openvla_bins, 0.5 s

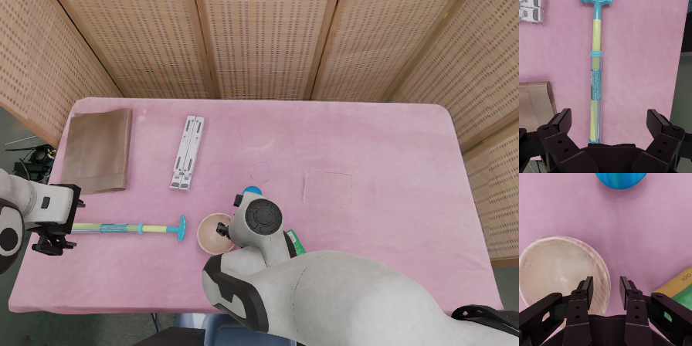R -65 185 809, -22 33 92, 95 30 12, 32. L -430 121 655, -2 37 93, 1 93 -37, 85. Camera 879, 2 -37 -93

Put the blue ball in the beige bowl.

146 78 100 125 142 122 226 128 128 128 128 128 128 255
